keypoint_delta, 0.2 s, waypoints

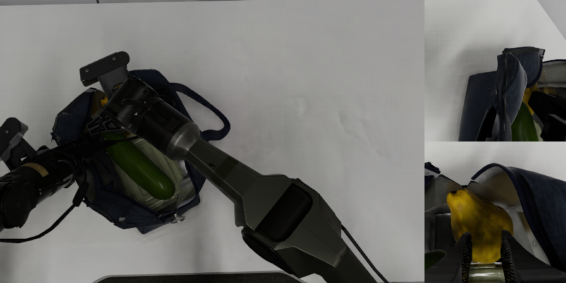R -150 843 393, -19 91 37, 87 -1 49, 22. L -213 806 302, 26 76 60, 70 -57 42, 11. Camera 940, 0 93 37, 100 0 0

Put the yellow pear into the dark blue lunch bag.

R500504502504499502496500497 L500500500493506495507494504
